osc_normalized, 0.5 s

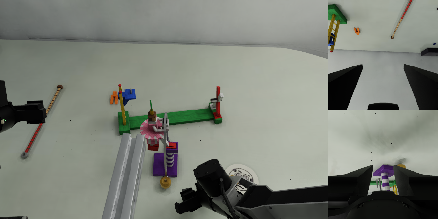R 191 -84 44, 50 41 -76, -53 84 11, 40. L 259 325 259, 81 10 -58, -13 99 -1, 75. Camera -122 -37 708, 66 5 -75, 8 -100 0

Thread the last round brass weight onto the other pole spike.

[0.071, -0.207, 0.018, -0.102, 0.459, -0.302, 0.08, 0.000, 0.000, 0.000, 0.000, 0.000, 0.000, -0.74]
